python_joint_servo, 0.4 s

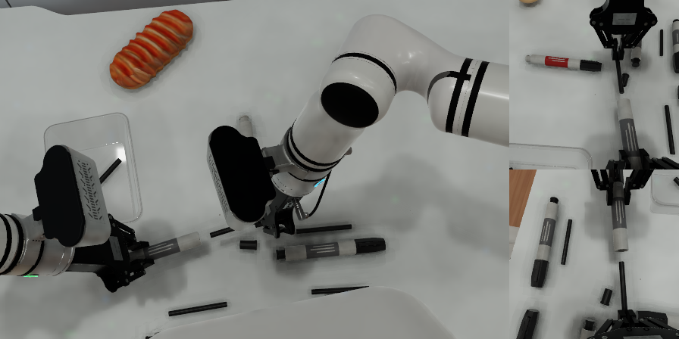R joints 65 102 38 64 -102 64 -46, 311 -11 54, -5 25 -97, 98 20 0, 6. L joints -19 -84 124 91 -78 -56 53, 279 145 58, 10 -48 -87, -98 -21 1, 18. Camera 97 22 774, 36 -4 -93, -11 -99 0
right.servo_j([1.129, 1.777, 0.671, 1.121, -1.786, 1.114, -0.798])
right.gripper.move(0.006)
left.servo_j([-0.329, -1.473, 2.171, 1.586, -1.355, -0.973, 0.928])
left.gripper.move(0.018)

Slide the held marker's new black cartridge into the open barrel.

right.gripper.move(0.000)
left.servo_j([-0.318, -1.485, 2.175, 1.584, -1.350, -0.955, 0.941])
left.gripper.move(0.000)
